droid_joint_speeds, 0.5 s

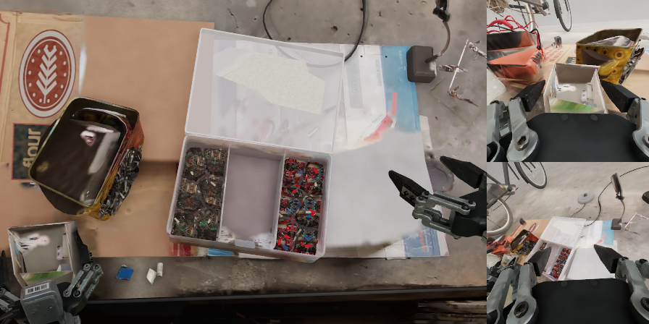R joints -65 20 6 108 79 -17 2, 503 -262 225, 70 41 -59, 32 -91 -26, 83. L joints 65 -62 24 -81 -31 -23 -59, 447 230 38, 91 30 -28, 29 -95 -5, 101. Camera 292 2 849, 33 -8 -94, -1 -100 8

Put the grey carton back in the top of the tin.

[0.00, 0.00, 0.00, 0.00, 0.00, 0.00, 0.00, 0.19, 0.00, 0.00, 0.00, 0.00, 0.00, 0.00, 0.00, 0.20]
